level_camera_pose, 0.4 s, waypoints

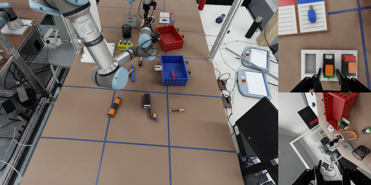R 75 714 1164, 11 16 98, -58 81 -6, 55. L 85 985 1657, 0 100 0, -21 0 -98, 52. Camera 1014, 1 82 58, 100 -1 0
R519679541511516598442581494055 L521746664500600500479500402052

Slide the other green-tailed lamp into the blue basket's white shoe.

R519679541511517598442581492056 L521746664500600500480500402012
